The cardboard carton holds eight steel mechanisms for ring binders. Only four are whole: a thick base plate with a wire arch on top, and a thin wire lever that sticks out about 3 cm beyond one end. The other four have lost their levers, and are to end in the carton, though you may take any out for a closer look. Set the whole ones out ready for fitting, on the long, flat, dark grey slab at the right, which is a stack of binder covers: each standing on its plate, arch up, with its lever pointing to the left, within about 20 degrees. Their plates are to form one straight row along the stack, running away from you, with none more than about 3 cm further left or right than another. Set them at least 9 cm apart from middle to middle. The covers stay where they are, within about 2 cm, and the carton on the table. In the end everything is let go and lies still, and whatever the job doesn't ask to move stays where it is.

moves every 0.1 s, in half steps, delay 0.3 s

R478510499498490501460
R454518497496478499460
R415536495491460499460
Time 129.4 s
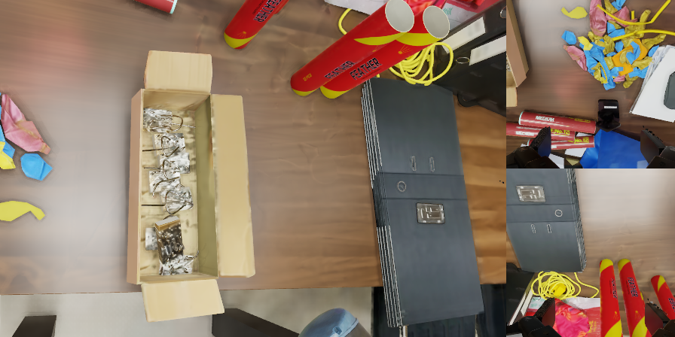C566 R642603273500587550400501499087 L461604275500588548400501499087

R394544494489450498460
R372556493486440497460
R368558493486438497467
R365560491487436494479
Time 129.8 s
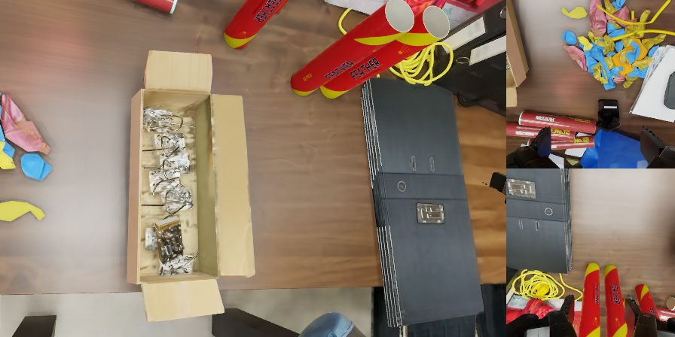C566 R633607272493588547401501483050 L461604275500588548400501499087

R365558491487438494495
R365558491488436491500
R365558491488436491500
R367560491490436491500
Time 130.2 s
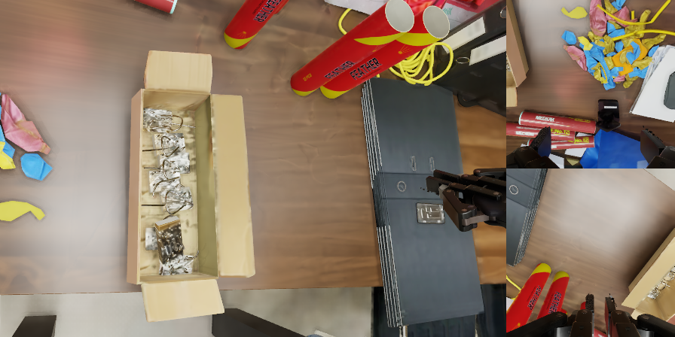C566 R612616271481592535413500451013 L461604275500588548400501499087

R367560491491436488500
R368556493493436488500
R368556493493436488500
R370562494496442489500
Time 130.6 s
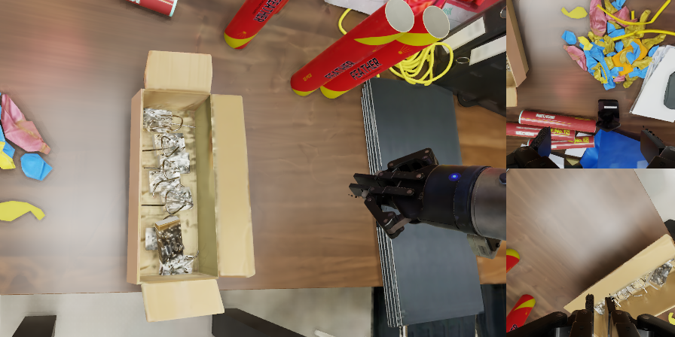C566 R587626269475595519439500420013 L461604275500588548400501499087

R372568493498446488500
R378576493498454490500
R383582494499460492500
R400586494500474494500
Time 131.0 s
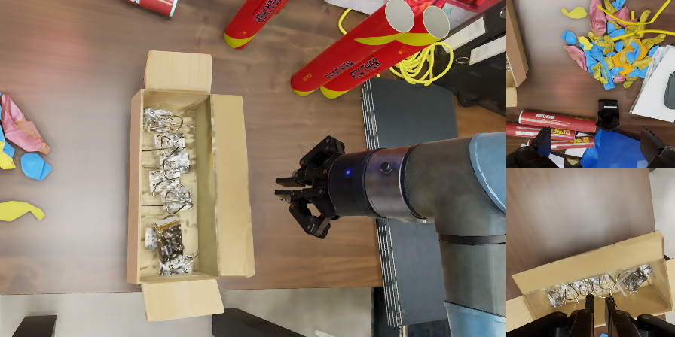C566 R560639267478597504479500402013 L461604275500588548400501499087

R411586496501482496500
R441566496499492498500
R461550497
R484524497
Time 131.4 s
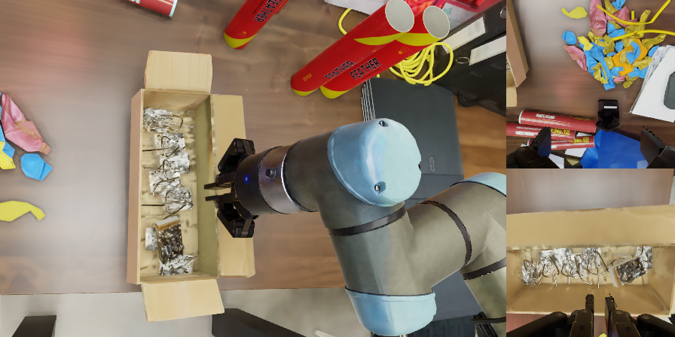C566 R540653266482598500502500400013 L461604275500588548400501499087

R493512498
hold
hold
R496508518506496498500
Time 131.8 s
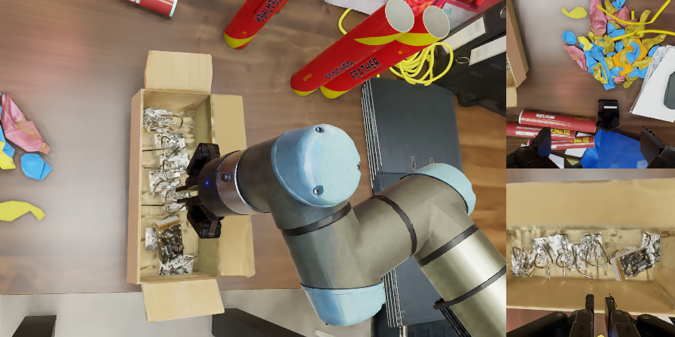C566 R533661266483599499504500400013 L461604275500588548400501499087

R490516538512494498500
R485530569525488497500
R480536586531486497500
R481554581529486498500
R481564566521488499500
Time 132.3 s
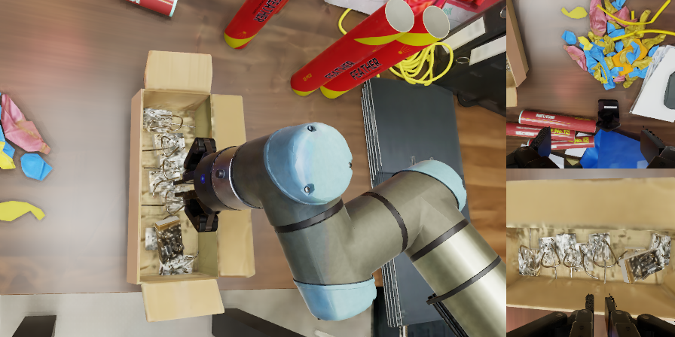C566 R532663270484599503507505400013 L461604275500588548400501499087

R490560536510494498500
R494546519506496498500
R498524505
R499510503
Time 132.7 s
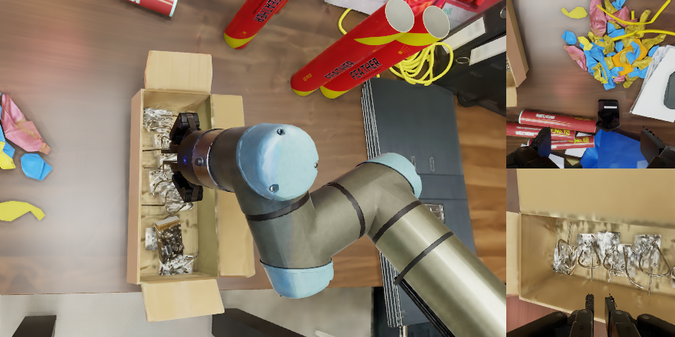C566 R529673284484597518515520403013 L461604275500588548400501499087

hold
hold
hold
R495520504
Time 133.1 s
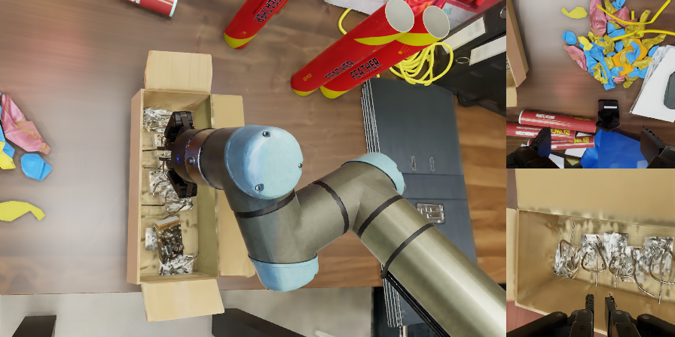C566 R529677285484597519516522404013 L461604275500588548400501499087

R493540509
R490564512
R488570515
R488574515
R488570515
R490564512
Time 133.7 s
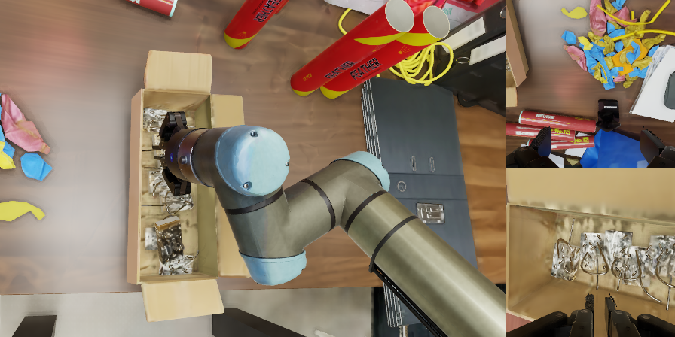C566 R528683287484597520516522404013 L461604275500588548400501499087

R491558510
R493544509
R496536506
R496528506
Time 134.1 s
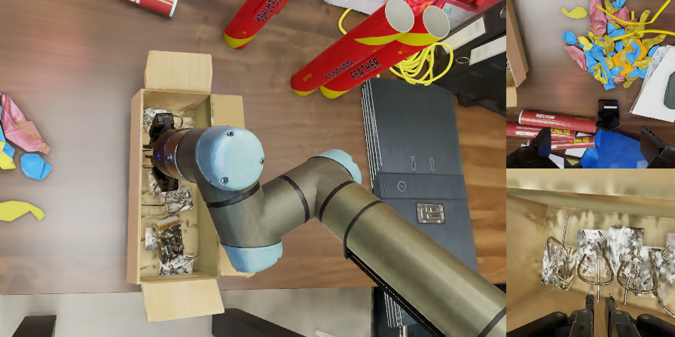C566 R525696290484597520516522404013 L461604275500588548400501499087

R496526506
R497516503
R497506503
R498500501500502500487
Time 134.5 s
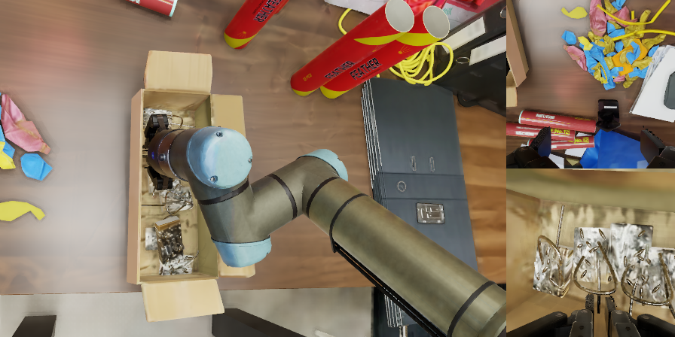C566 R524703291484597519516522404013 L461604275500588548400501499087

R498502501500502500487
R500502500500500500488
hold
hold
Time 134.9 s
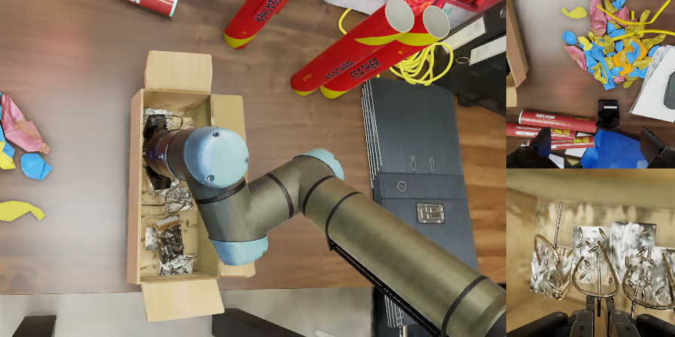C566 R524704291484597519516522404008 L461604275500588548400501499087

hold
hold
R504488499
R506476498
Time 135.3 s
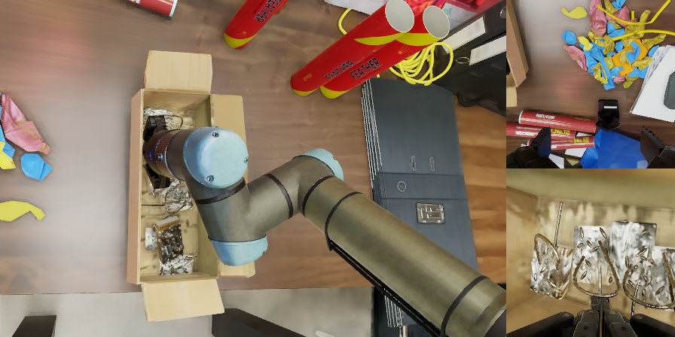C566 R524704291484597519516522404003 L461604275500588548400501499087

R508458493
R507450491
R507436489
R509426488
R508408493
R509396497
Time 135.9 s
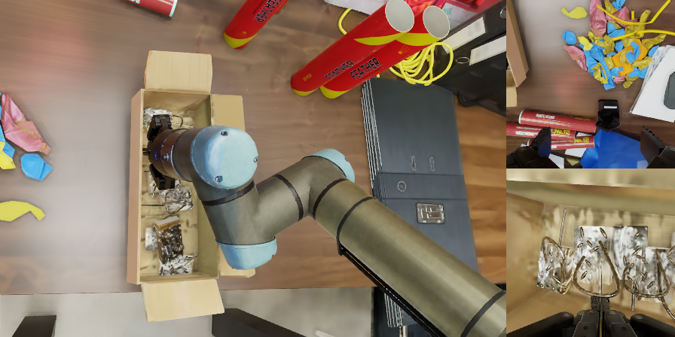C566 R525698290484597519516522404003 L461604275500588548400501499087

R511390500
R511390500
R510410503
R507428502
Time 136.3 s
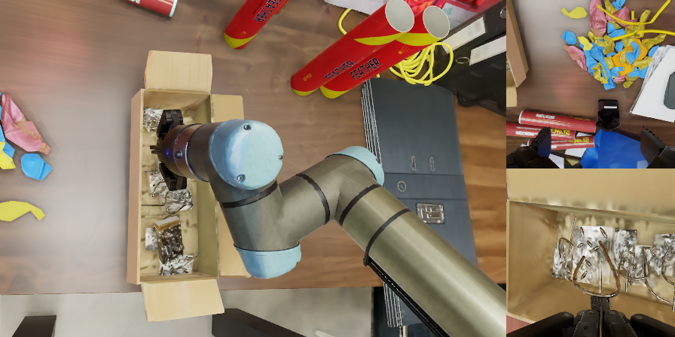C566 R527682288484597519516521404003 L461604275500588548400501499087

R504462501
R501480502
R499496503
R499496503
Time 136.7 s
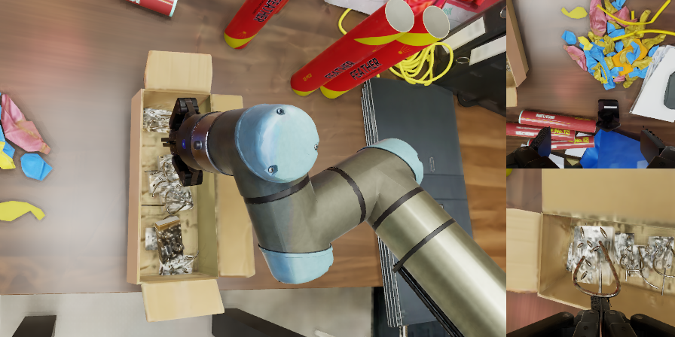C566 R529667288484597519516521404003 L461604275500588548400501499087

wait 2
R525496504
R549494506500502500497
R593492509
R615490512500504500497
R639492514500504500497
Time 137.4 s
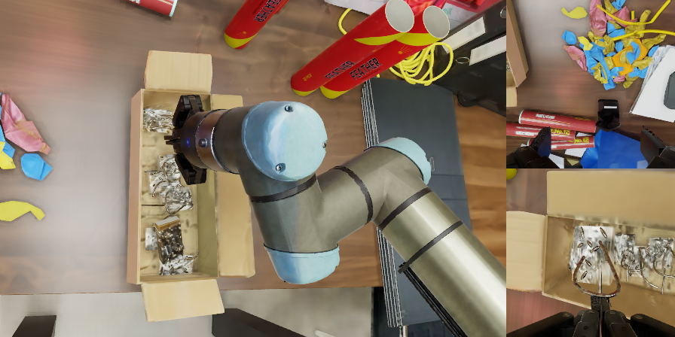C566 R529666288484597519516522404003 L461604275500588548400501499087

R641494515500506500497
R648500515498506501497
R646504515
R646510515498504501497
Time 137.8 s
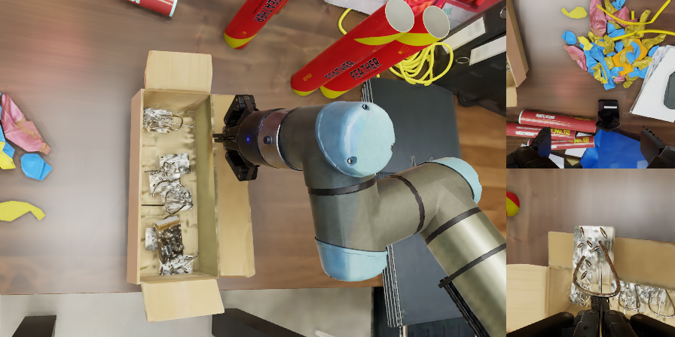C566 R552664291485597520514522403003 L461604275500588548400501499087

R646512515
R646514515500506500497
R645516513
R645518513498506501497
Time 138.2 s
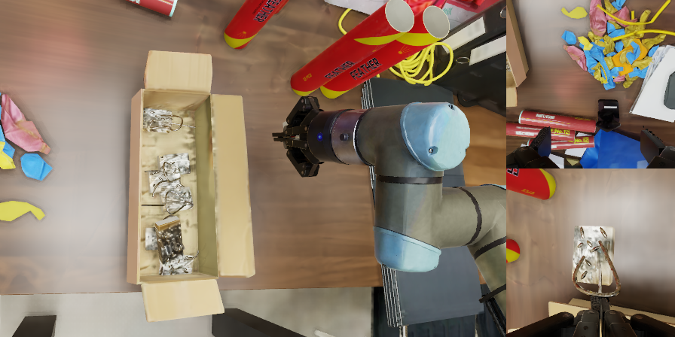C566 R579665294485597519511521403003 L461604275500588548400501499087

R645518513
R644518522498506501497
R641522530
R635526549
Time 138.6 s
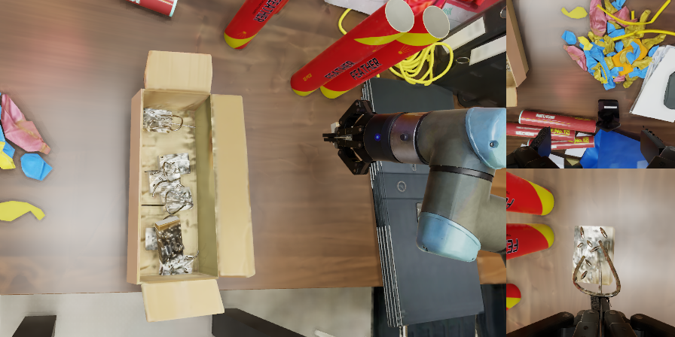C566 R605668297485597520508521402003 L461604275500588548400501499087

R630528559500502500497
R620530578500504500497
R614532586
R608534597498504501497
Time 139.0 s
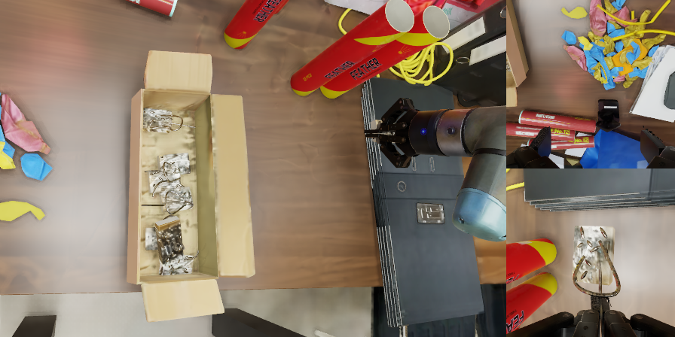C566 R631672304486597519505520402003 L461604275500588548400501499087

R606536598
R592548590
R584562580
R552580549
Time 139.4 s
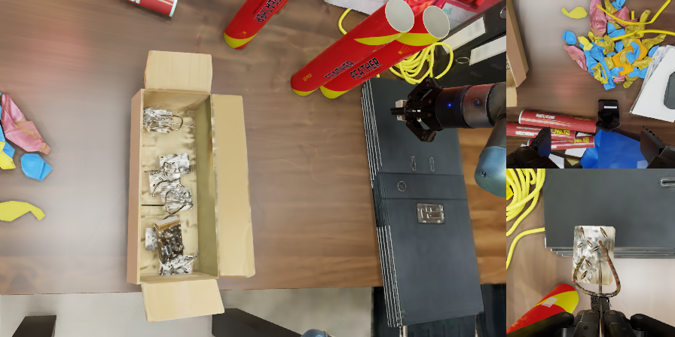C566 R649677318486597519504520402003 L461604275500588548400501499087

R528590524
R503578503
R500560500
R499538498
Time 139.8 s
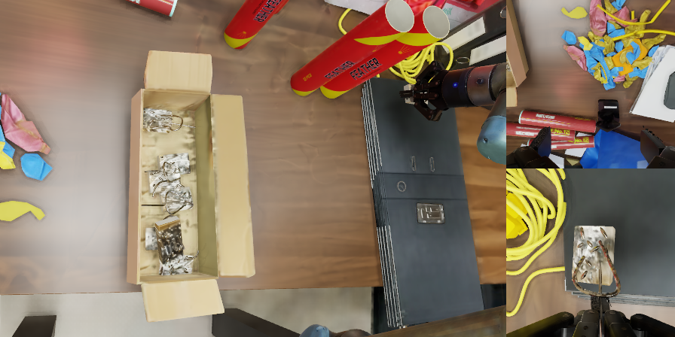C566 R665689333486597519503520402003 L461604275500588548400501499087

R497532499
R499518498
R499510498
R499502498500502500514
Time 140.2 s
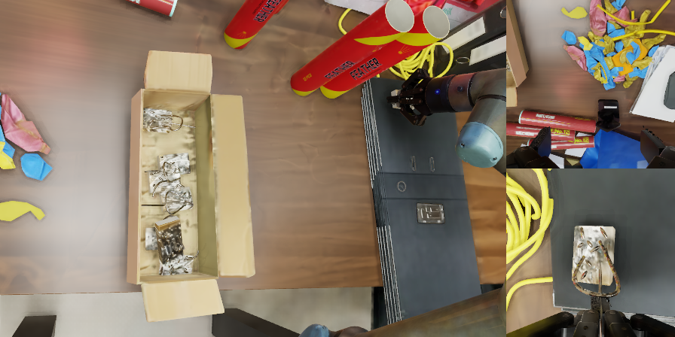C566 R665699333486597519503520402003 L461604275500588548400501499087

R499502498500502500510
R497502499500502500510
hold
hold
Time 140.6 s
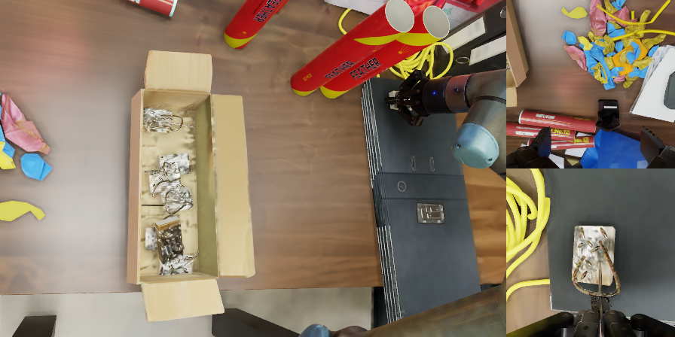C566 R665701333486597519502520402009 L461604275500588548400501499087

hold
R502482495
R505462492
R508428487
R512408485
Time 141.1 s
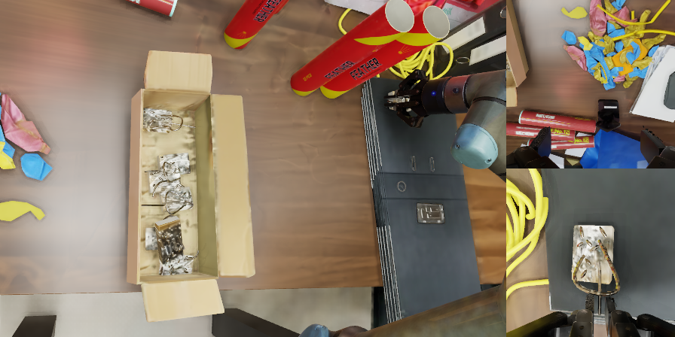C566 R665701333486597519502520402013 L461604275500588548400501499087

R483396464498498501500
R452402443496498499500
R412424421494496500500
R399442415493496498500
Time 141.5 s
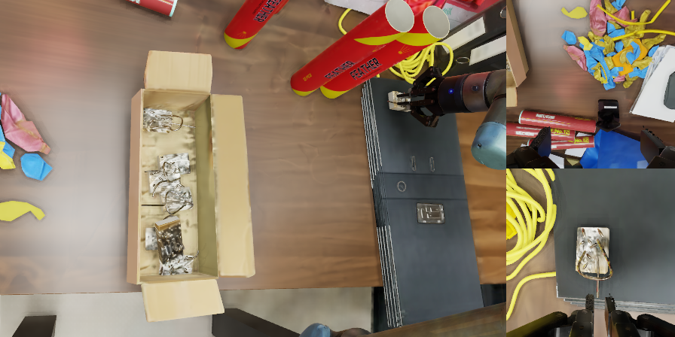C566 R666691331486597519502519402013 L461604275500588548400501499087

R390456412493496498500
R388456415493496498500
R380462422492496501500
R374466429492496501500
